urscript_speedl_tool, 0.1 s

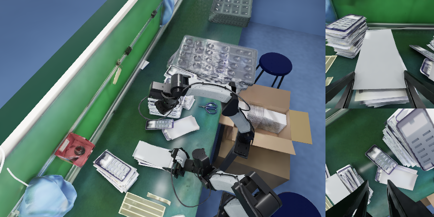R 0 847 572, -24 94 23, 77 4 64, 33. L 27 970 358, -87 36 35, 36 -4 93, 84. Camera 1075, 0 83 56, 100 0 0

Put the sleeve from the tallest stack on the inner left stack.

speedl(in_tool([0.000, 0.000, 0.000, 0.00, 0.00, 0.00]), a=5) # right
rq_move(156) # right
speedl(in_tool([0.000, 0.000, 0.000, 0.00, 0.00, 0.00]), a=5) # left
rq_move(46) # left
